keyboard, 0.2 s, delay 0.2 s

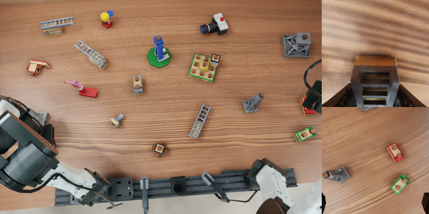R 415 600 211, 20 84 50, 92 2 -40, 95. L -399 862 134, 7 96 -26, 98 -1 21, 31. Camera 883, -1 95 31, 100 1 0

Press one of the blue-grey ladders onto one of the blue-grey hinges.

L> a10 r19 w6 i1 q3 l1 x15
